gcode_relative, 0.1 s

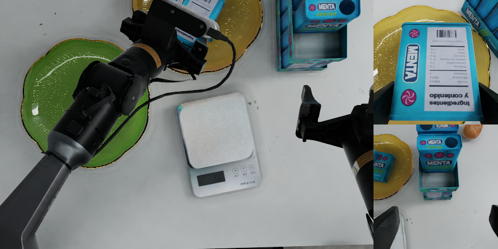R 323 -236 246, 64 -4 -77, -3 -100 2, 99. L 451 -10 120, 49 -40 -77, -53 -84 10, 80. Camera 288 -29 805, 0 2 -100, -4 -100 -2

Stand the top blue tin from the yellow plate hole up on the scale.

T1 G91 G1 X0.0 Y0.0 Z0.0 A0.0 B0.0 C0.0 S99.7
T2 G91 G1 X-8.6 Y-0.3 Z3.7 A-0.9 B3.0 C2.8 S70.0
